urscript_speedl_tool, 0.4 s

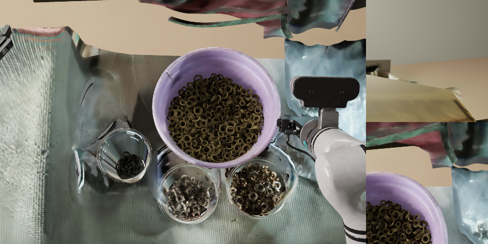R 215 894 285, -2 88 48, 100 2 1, 29. L -332 750 395, 21 26 94, 97 2 -22, 64. Camera 1063, 0 95 30, 100 0 0

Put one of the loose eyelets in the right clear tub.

speedl(in_tool([-0.033, -0.112, 0.006, -0.21, -0.51, 0.28]), a=5) # right
rq_move(160) # right
speedl(in_tool([0.000, 0.000, 0.000, 0.00, 0.00, 0.00]), a=5) # left
rq_move(0) # left
